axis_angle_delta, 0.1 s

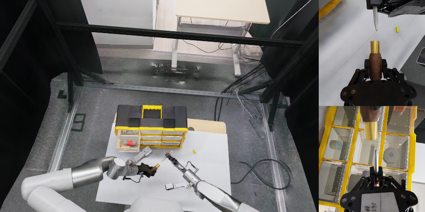R 384 -23 196, 63 77 -11, -5 17 98, 7. L 300 53 181, 22 -63 -75, -65 -66 37, 24. Camera 56 15 1346, 48 3 -87, 10 -99 2

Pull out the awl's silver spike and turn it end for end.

right position: -0.1 0.0 -0.3; rotation: -0.04 -0.77 -0.63 0.6; gripper: 0.0
left position: 0.2 0.1 0.1; rotation: 0.76 0.65 0.01 0.2; gripper: 0.0
